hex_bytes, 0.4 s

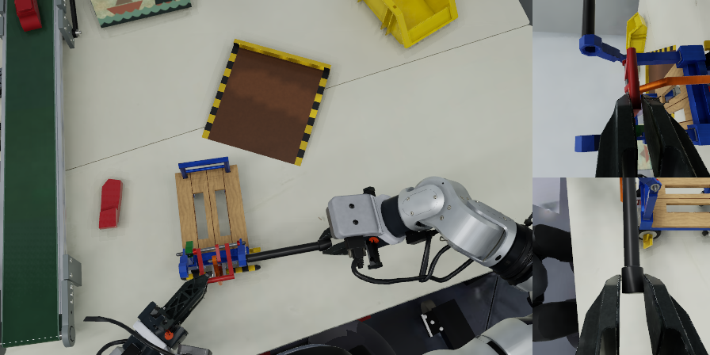R 83 775 182, -70 70 -14, -18 2 98, 15. L -88 812 137, 64 3 77, 0 100 -5, 7. Camera 947, 0 94 34, 100 0 0

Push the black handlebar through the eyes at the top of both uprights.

85F805859800800800FFF7FD7FC7FF80A7FE800FFF
